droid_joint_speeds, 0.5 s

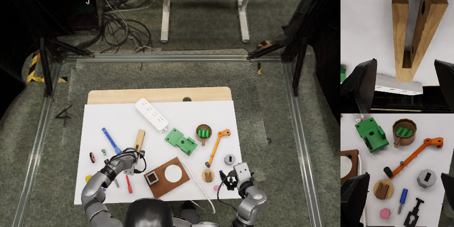R joints 7 -27 -41 -29 0 55 68, 225 -284 210, 72 31 -63, 36 -93 -5, 80. L joints -55 42 -65 25 95 -33 -20, 347 121 62, 47 -13 -87, 23 97 -2, 63. Camera 65 -42 1196, 38 0 -92, -3 -100 -1

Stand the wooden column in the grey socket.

[0.00, 0.00, 0.00, 0.00, 0.00, 0.00, 0.00, 0.00, -0.05, -0.07, -0.07, 0.16, 0.04, 0.01, 0.08, 0.23]
